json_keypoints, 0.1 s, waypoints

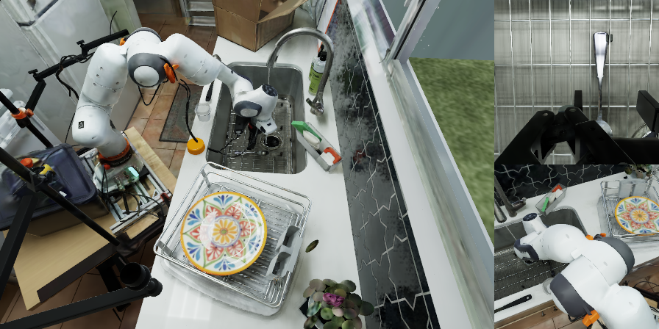R 267 523 -143, -16 -17 -97, -70 71 -1, 58. Camera 889 0 849, -44 36 -82, 64 77 -1
{"arm": {"points": [286.3, 543.8, -26.5, 294.7, 495.6, -142.9, 239.8, 551.2, -143.6]}}

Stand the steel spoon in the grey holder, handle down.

{"arm": {"points": [286.4, 543.9, -26.6, 294.8, 495.6, -142.9, 239.7, 551.2, -143.6]}}
